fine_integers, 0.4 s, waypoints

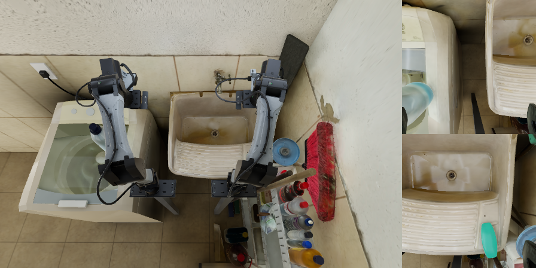R 276 -233 487, 44 1 -90, 1 -100 -1, 98. L 276 238 482, 43 0 -90, 0 -100 0, 98. Camera -199 -30 1139, 46 0 -89, 0 -100 1
27577,-23289,48722,-30475,-137,-7151,9820,27585,23820,48227,-30638,13,-6880,9820

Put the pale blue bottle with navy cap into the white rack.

27577,-23289,48722,-30475,-137,-7151,9820,27473,25025,47344,-30315,-2014,-6361,9820
